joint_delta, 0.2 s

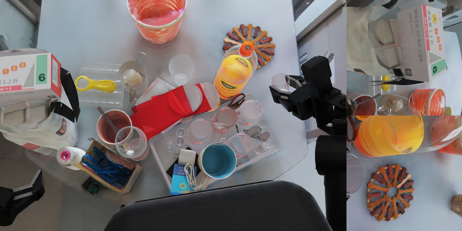R joints 22 -10 -11 -132 24 57 50, 376 -298 148, 65 25 -72, 41 -91 6, 44. L joints 61 13 43 -158 29 46 -24, 250 337 258, 77 -20 -60, -25 -97 0, 107. Camera 159 20 898, 23 -3 -97, -14 -99 0

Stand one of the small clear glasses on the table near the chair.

R514547466519471448463490
